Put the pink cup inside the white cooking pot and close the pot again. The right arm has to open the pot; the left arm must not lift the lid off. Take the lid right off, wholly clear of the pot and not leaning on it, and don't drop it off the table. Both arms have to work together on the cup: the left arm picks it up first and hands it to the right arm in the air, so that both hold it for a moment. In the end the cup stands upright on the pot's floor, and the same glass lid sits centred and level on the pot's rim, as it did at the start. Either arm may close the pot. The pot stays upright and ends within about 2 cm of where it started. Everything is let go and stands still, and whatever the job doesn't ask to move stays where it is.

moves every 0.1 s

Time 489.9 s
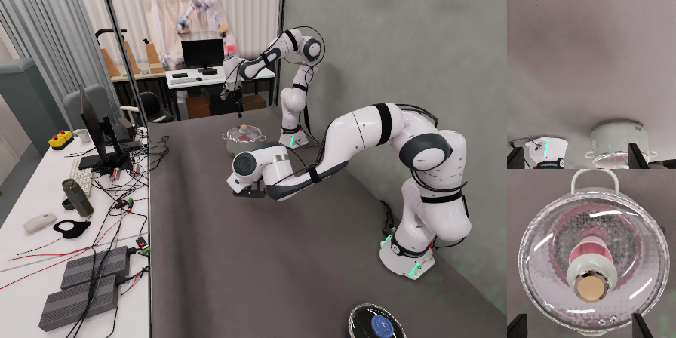C537 R480669616519598496509502600089e580570647 L499664453507570571400501510088e609581395

R501503504
R501503504
R501503504
R501503504
R501503503
R501503502
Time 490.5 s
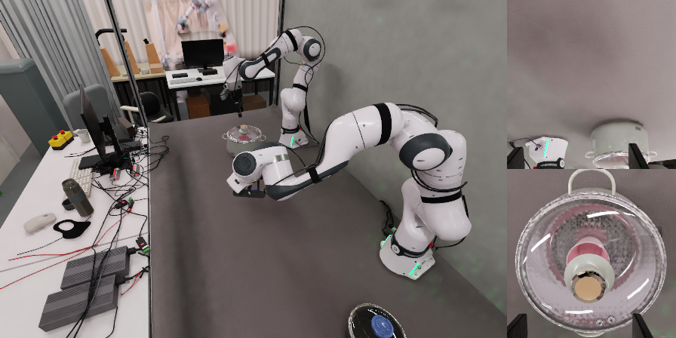C537 R480669617519598497509501600089e580570647 L499664453507570571400501510088e609581395

R501503501
R501502500
hold
hold
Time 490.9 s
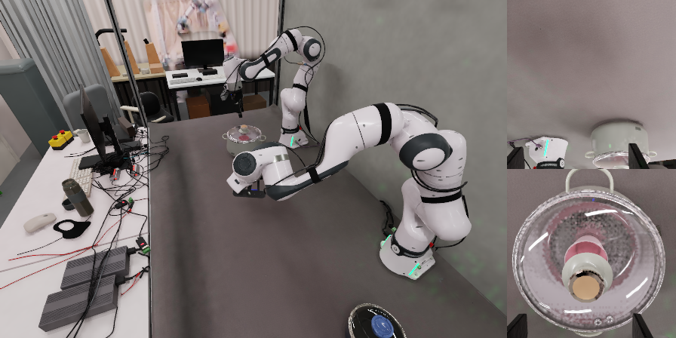C537 R480669617519598498509500600089e580570647 L499664453507570571400501510088e609581395

hold
hold
hold
hold
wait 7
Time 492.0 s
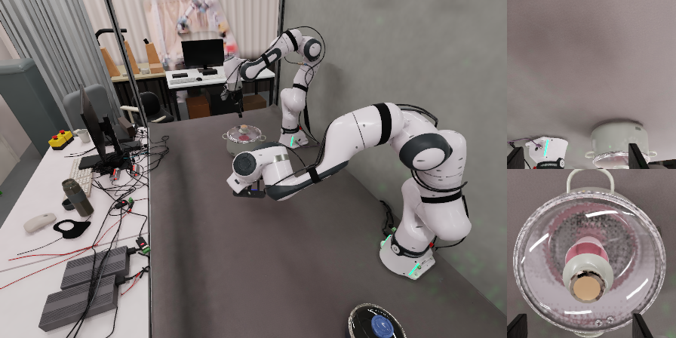C537 R480669617518598498509500600089e580570647 L499664453507570571400501510088e609581395

hold
hold
hold
hold
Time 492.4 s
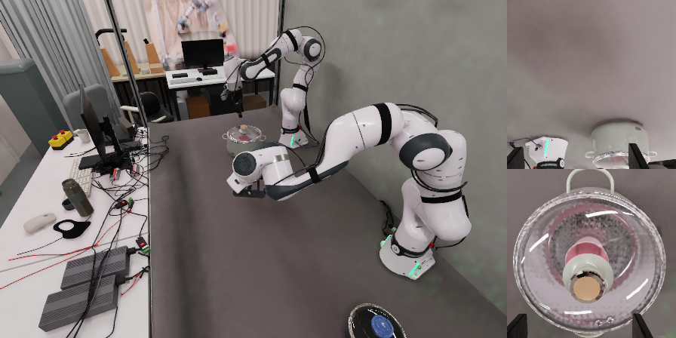C537 R480669617518598498509500600089e580570647 L499664453507570571400501510088e609581395

done
